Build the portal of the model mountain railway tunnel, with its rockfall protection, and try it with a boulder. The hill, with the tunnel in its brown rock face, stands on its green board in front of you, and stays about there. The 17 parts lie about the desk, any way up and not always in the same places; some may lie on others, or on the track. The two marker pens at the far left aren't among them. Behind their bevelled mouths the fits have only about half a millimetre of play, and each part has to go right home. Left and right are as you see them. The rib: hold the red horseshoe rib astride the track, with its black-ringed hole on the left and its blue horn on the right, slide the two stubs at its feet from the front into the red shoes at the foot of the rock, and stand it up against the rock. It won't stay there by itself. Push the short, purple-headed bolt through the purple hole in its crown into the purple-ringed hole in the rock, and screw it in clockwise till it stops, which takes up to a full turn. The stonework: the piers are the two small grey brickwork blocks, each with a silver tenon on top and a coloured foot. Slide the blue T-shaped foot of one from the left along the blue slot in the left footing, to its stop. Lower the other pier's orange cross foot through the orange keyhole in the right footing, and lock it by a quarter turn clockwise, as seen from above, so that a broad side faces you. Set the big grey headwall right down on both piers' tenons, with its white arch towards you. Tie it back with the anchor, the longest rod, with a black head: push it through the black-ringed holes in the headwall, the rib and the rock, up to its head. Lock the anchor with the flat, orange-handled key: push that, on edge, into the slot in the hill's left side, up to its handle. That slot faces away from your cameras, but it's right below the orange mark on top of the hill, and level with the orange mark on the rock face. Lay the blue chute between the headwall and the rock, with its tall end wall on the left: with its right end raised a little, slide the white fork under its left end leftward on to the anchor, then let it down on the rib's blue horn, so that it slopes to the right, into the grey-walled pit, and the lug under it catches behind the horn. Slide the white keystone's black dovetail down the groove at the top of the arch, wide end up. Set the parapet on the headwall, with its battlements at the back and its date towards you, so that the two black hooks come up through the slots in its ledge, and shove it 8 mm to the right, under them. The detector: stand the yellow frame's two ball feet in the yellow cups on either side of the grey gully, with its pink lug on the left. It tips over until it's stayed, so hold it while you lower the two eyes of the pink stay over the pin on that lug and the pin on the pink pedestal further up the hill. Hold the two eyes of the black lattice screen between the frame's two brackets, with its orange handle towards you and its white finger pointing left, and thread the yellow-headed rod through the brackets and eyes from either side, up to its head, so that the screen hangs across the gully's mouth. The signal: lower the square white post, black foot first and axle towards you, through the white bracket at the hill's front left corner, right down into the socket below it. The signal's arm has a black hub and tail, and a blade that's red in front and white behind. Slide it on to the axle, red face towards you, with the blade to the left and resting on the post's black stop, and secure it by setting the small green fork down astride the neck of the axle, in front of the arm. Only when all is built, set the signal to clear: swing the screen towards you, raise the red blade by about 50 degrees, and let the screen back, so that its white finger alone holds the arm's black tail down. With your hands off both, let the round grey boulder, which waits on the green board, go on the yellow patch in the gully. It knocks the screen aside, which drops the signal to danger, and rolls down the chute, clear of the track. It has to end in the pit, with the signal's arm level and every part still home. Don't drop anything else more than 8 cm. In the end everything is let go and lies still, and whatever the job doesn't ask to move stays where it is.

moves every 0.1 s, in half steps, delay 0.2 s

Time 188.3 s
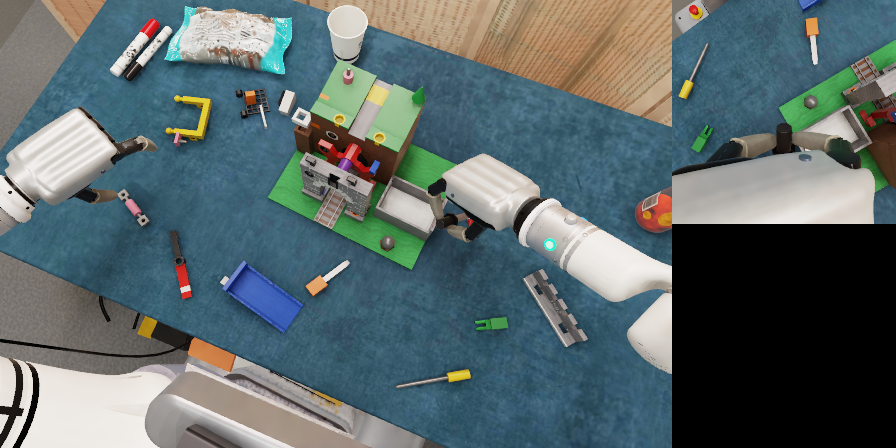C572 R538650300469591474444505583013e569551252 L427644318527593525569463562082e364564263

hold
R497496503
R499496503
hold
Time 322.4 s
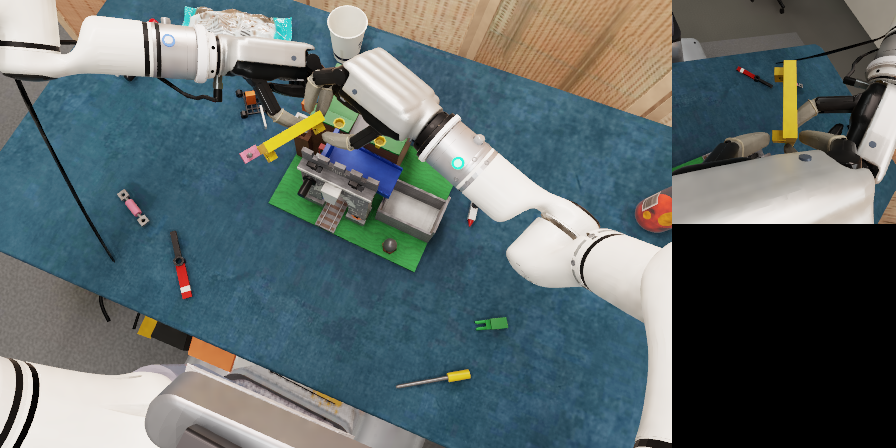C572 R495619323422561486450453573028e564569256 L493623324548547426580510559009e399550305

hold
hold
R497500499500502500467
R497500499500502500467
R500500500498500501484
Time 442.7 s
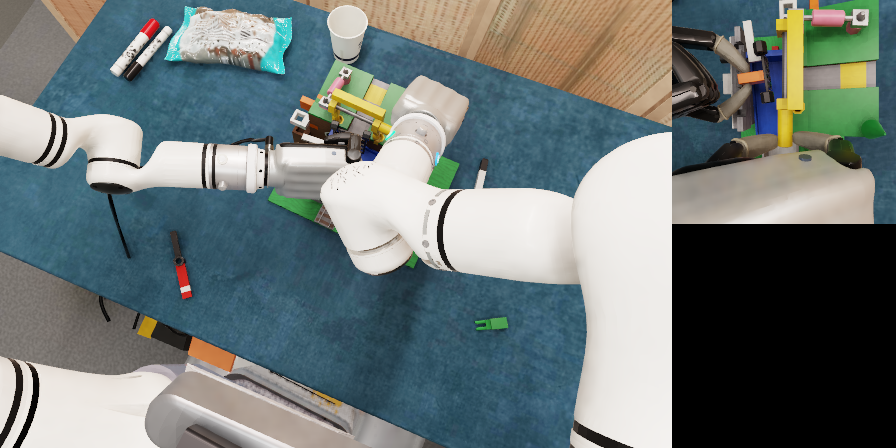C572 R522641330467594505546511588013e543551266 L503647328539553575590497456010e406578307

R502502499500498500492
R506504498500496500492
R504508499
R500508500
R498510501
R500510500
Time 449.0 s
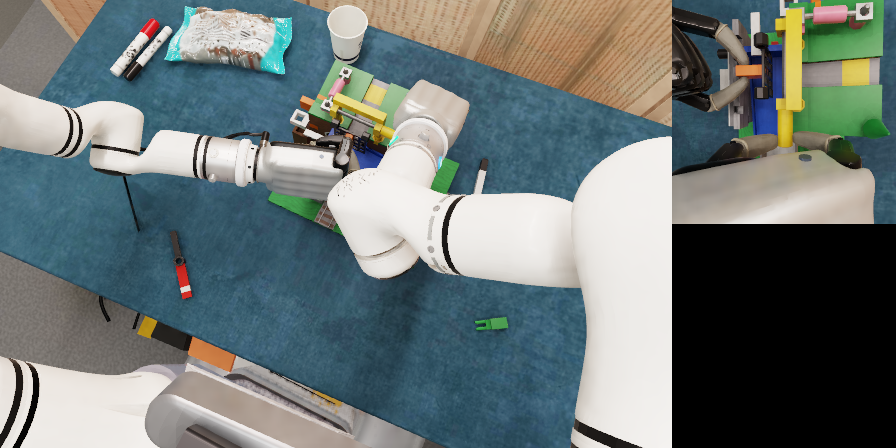C572 R523643330467594505544511589013e544552266 L503647328552545572583494444010e410582307

hold
L500502506
L504502511
L504502509
L505500507
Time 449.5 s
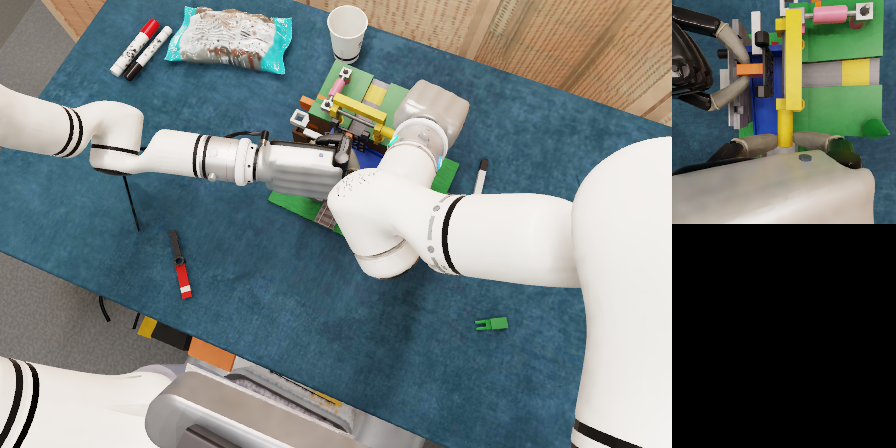C572 R523643330467594505544511589013e544552266 L503648329551546573583494445010e410582307

L506502510
L505502507
L502500506
hold
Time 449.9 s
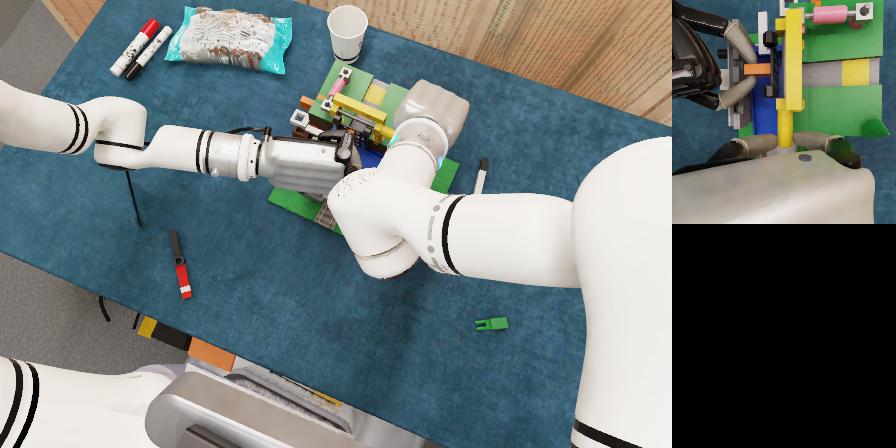C572 R523643330467594505544511589013e544552266 L504648330552546572583494444010e411583307

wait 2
R504500499
R509500496
R512500493
R517500493
R519498494
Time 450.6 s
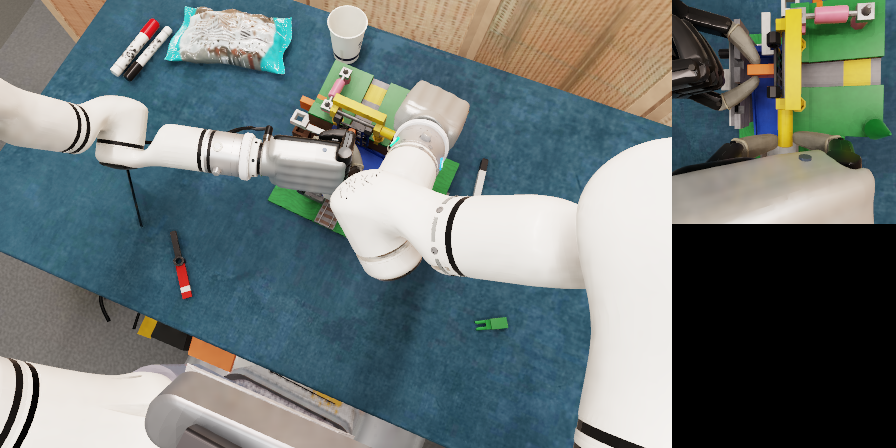C572 R523643329466594504544512589013e545552265 L504648331552546572583493444010e412583307

R519498494
R519498494
R517498495
R512498497
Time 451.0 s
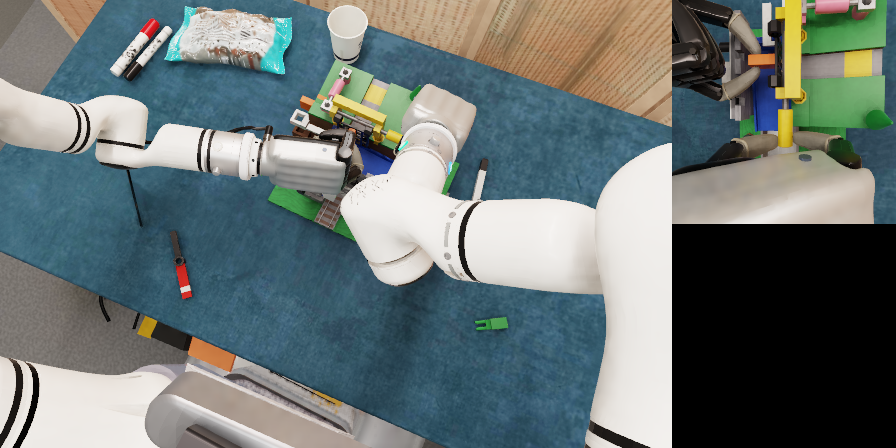C572 R526643328466594504544512589013e547552265 L504648331552546572583493444010e412583307

R508498499
R506498500
R506498500
R506498500
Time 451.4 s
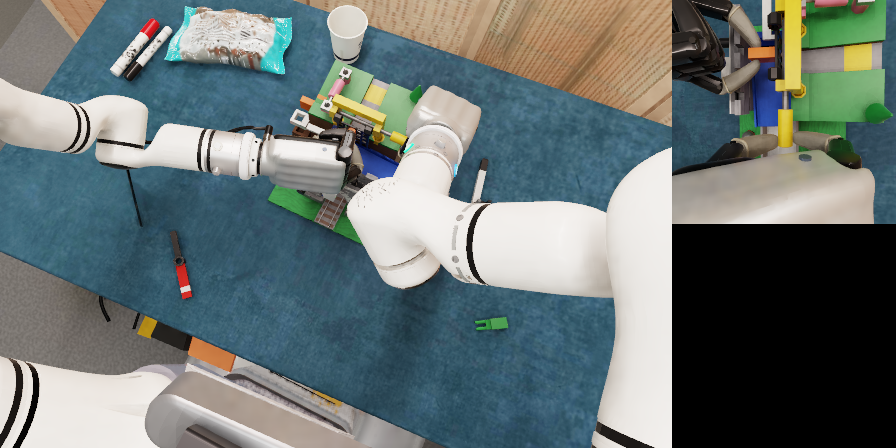C572 R527643328466594504544512589013e548551264 L504648331552546572583493444010e412583307

R506498500
R504498500
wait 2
R512500497
R519500493
R522500491
R522500491
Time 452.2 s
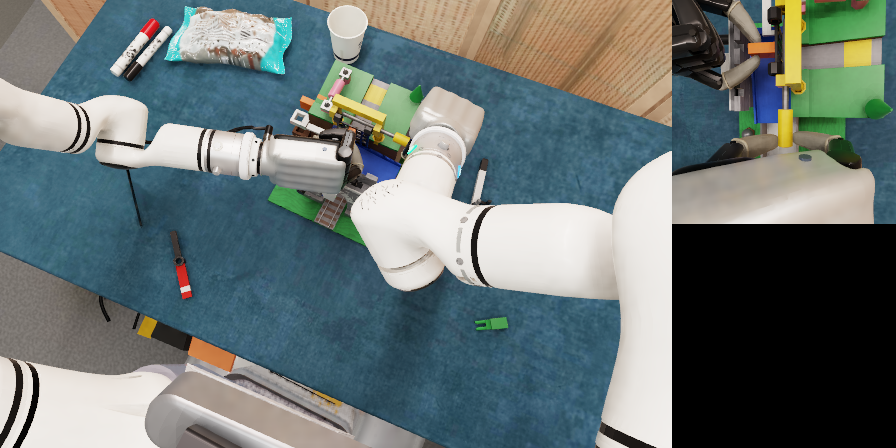C572 R529643327467594504544511589013e549551264 L504648331552546572583494445010e412583307

R524500490
R524500490
R522500491
R522498491
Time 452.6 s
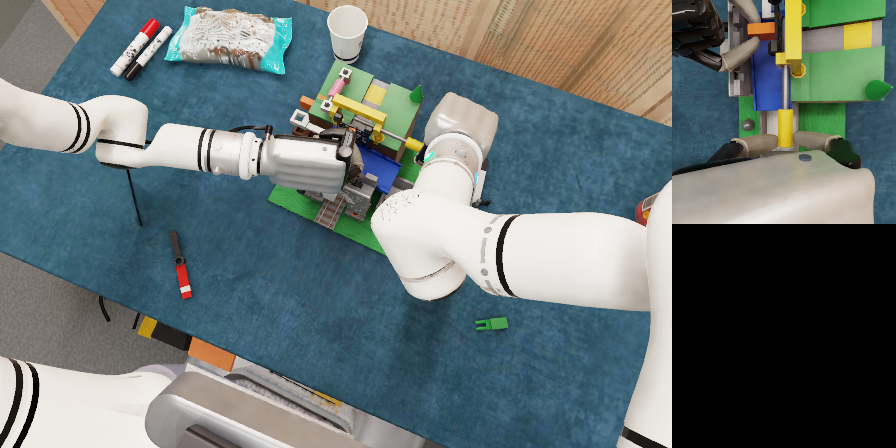C572 R533643325467594504544511589013e553550262 L504648331552546572583493445010e412583307

R520498492
R517498493
R513498495
R511498496
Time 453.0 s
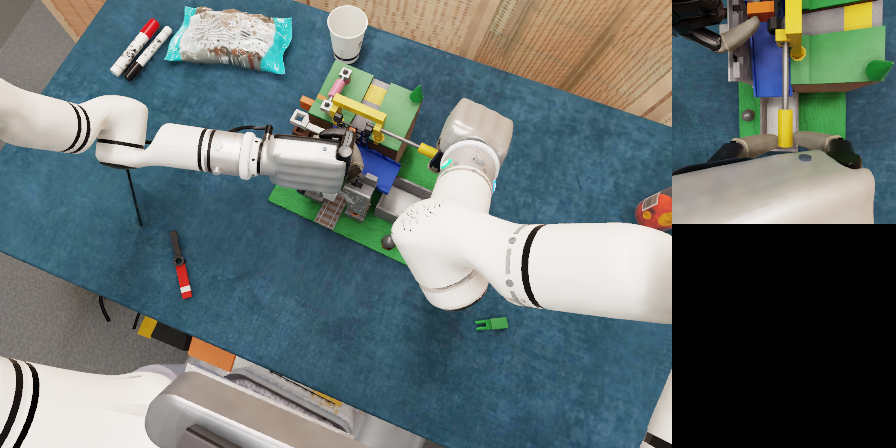C572 R537643323467594504544512589013e556550261 L504648331552546572583493445010e412583307

R511498496
R511498496
R508498499
hold
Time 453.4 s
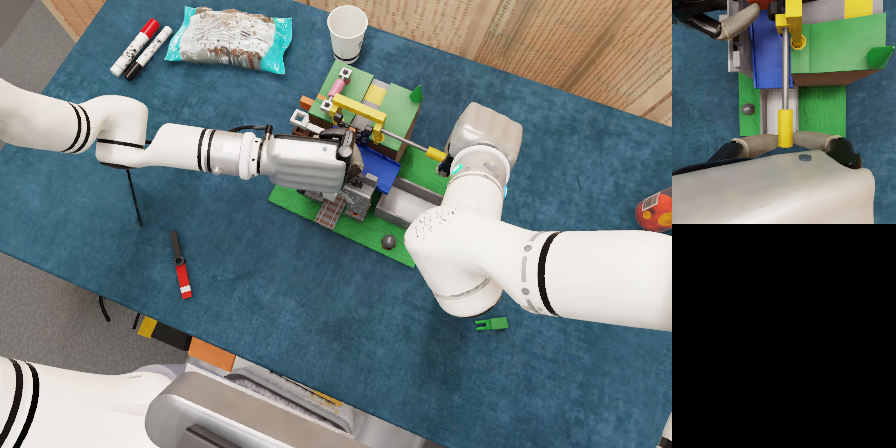C572 R540643321467594504545512589013e558549260 L504648331552546572583494445010e412583307

hold
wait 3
L503500503
L506500509
L509502512
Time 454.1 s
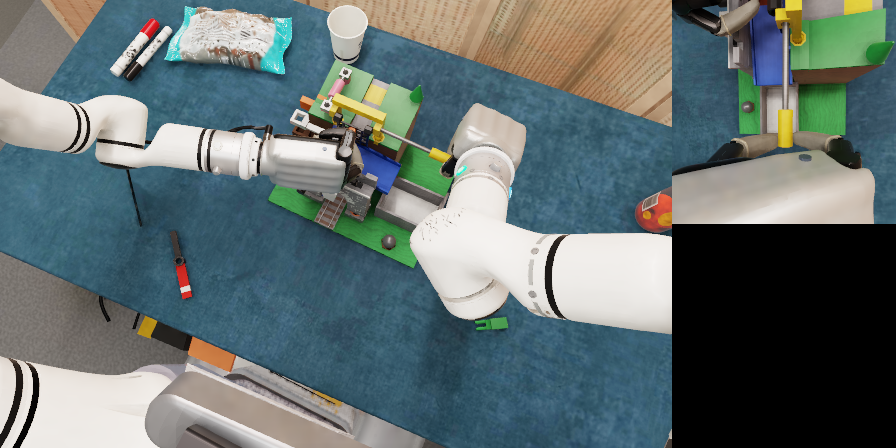C572 R540643321467594504544511589013e558549259 L504648331552545572583494445010e412583307

L509500512
L507500506
hold
hold
